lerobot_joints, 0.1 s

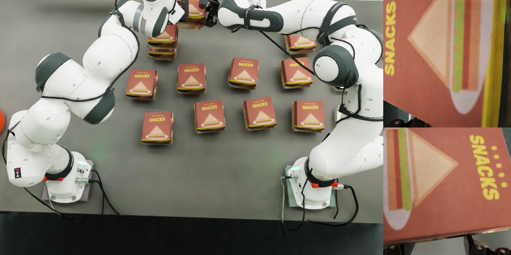R joints 12 33 25 -91 -2 146 -51, 644 -61 247, 23 39 -89, 97 -14 19, 64. L joints -78 41 50 -95 -30 151 69, 666 87 250, 52 -12 -85, -86 -5 -51, 24. Camera -222 -20 1242, 33 1 -94, 3 -100 0
{"right_j1.pos": 11.6, "right_j2.pos": 33.2, "right_j3.pos": 24.6, "right_j4.pos": -91.5, "right_j5.pos": -1.8, "right_j6.pos": 146.4, "right_j7.pos": -51.4, "right_grip.pos": 71, "left_j1.pos": -78.1, "left_j2.pos": 40.9, "left_j3.pos": 50.4, "left_j4.pos": -95.4, "left_j5.pos": -30.2, "left_j6.pos": 151.2, "left_j7.pos": 68.9, "left_grip.pos": 26}

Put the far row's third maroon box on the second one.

{"right_j1.pos": 18.1, "right_j2.pos": 38.9, "right_j3.pos": 22.0, "right_j4.pos": -83.0, "right_j5.pos": -5.2, "right_j6.pos": 144.9, "right_j7.pos": -46.6, "right_grip.pos": 71, "left_j1.pos": -80.2, "left_j2.pos": 34.6, "left_j3.pos": 51.2, "left_j4.pos": -104.7, "left_j5.pos": -30.2, "left_j6.pos": 156.8, "left_j7.pos": 73.0, "left_grip.pos": 26}
